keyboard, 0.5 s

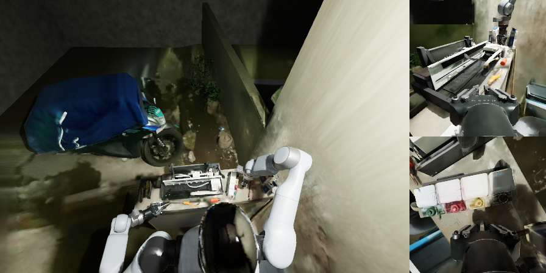R 322 1215 480, 0 100 0, 43 0 90, 11. L -215 1154 331, 77 38 52, 56 0 -83, 14. Camera 1226, 2 79 62, 100 -3 0

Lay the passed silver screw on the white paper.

R> f1 x11
